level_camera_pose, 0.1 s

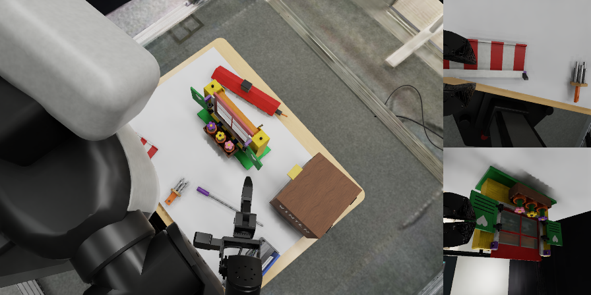R 76 970 150, 11 34 93, 4 -94 34, 0. L -338 1089 307, 22 88 -42, -58 -24 -78, 28. Camera 1142, 0 97 25, 100 0 0
R519742288511534593504406534000 L416772327522588458442476422028

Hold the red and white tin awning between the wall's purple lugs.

R519743288 L417776325522588457442476422027
